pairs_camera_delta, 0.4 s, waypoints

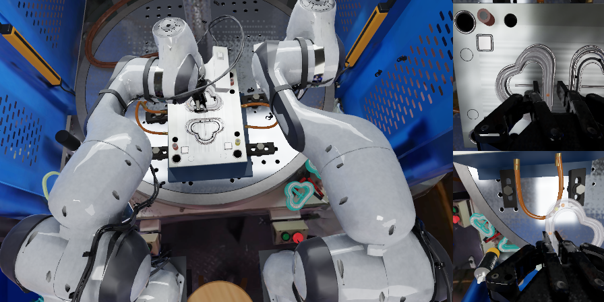R 178 -167 867, 0 35 94, -6 -94 35, 11. L -73 -148 916, 14 34 93, 10 93 -35, 33. Camera 1115, 0 -35 -94

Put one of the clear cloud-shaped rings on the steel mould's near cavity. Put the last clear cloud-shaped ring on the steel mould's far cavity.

R: position x=-10 y=+4 z=-1 rotation rx=+0.0 ry=+0.1 rz=+0.1 grip=-11 | L: position x=-27 y=-21 z=-63 rotation rx=-0.3 ry=+0.1 rz=+0.0 grip=-1
